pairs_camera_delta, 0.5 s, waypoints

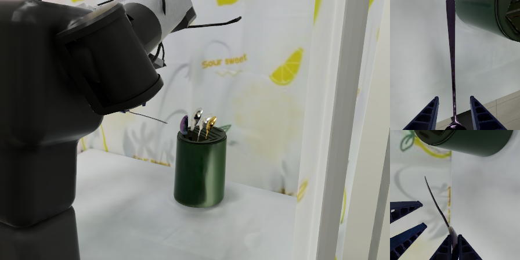R -200 -58 1184, 42 53 74, -32 85 -43, 10. L -162 -78 1233, 16 98 10, 75 -6 -66, 36. Camera 634, 0 -94 -34

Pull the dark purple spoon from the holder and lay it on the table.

R: position x=+0 y=-1 z=+0 rotation rx=+0.1 ry=+0.0 rz=-0.1 grip=-10 | L: position x=+5 y=+33 z=+4 rotation rx=+0.4 ry=-0.1 rz=+0.2 grip=-1
